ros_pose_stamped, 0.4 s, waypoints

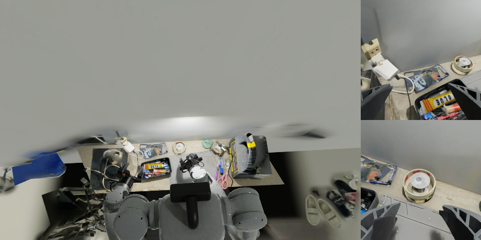R 320 -20 113, 68 27 -68, 37 -93 0, 59. L 258 286 225, 78 -25 -57, -29 -96 3, 79. Camera 12 28 1473, 39 -2 -92, -6 -100 -1
right_pose: {position: {x: 0.3204, y: -0.0199, z: 0.1130}, orientation: {x: -0.900, y: -0.173, z: -0.394, w: 0.074}}
right_gripper: {position: 0.0591}
left_pose: {position: {x: 0.2578, y: 0.2859, z: 0.2251}, orientation: {x: 0.877, y: -0.123, z: 0.457, w: 0.081}}
left_gripper: {position: 0.0788}

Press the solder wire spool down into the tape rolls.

right_pose: {position: {x: 0.3084, y: -0.0199, z: 0.1153}, orientation: {x: -0.899, y: -0.174, z: -0.395, w: 0.075}}
right_gripper: {position: 0.0601}
